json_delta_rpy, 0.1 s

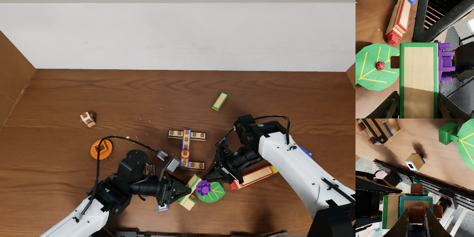R 189 -72 147, -32 71 -63, -38 -70 -60, 13. L 157 -5 143, 2 -92 -39, -57 -33 75, 31. Camera 54 4 754, 49 3 -87, 3 -100 -2

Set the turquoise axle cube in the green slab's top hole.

{"right": {"position": {"x": -0.3, "y": -0.6, "z": -0.2}, "rotation": {"roll": -0.2, "pitch": 0.0, "yaw": 0.0}, "grip": 0.29}, "left": {"position": {"x": -0.6, "y": -0.1, "z": -0.3}, "grip": 0.00}}
